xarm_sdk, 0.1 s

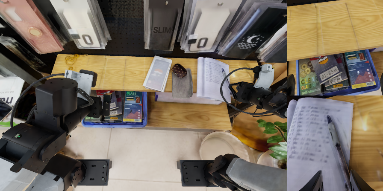R 304 -356 505, 70 15 -70, -4 -97 -24, 33. L 245 168 567, 72 -12 -68, -17 -99 0, 98. Camera 53 3 1000, 40 1 -92, 1 -100 0
right.set_servo_cartesian([304.4, -356.3, 504.8, -160.9, -42.5, -15.3])
right.set_gripper_position(288)
left.set_servo_cartesian([244.5, 167.7, 566.6, -179.7, -47.2, -10.1])
left.set_gripper_position(845)

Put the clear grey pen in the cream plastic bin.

right.set_servo_cartesian([312.9, -362.4, 476.8, -163.1, -40.9, -15.4])
left.set_servo_cartesian([247.4, 166.1, 583.1, -180.4, -50.2, -9.6])
left.set_gripper_position(849)
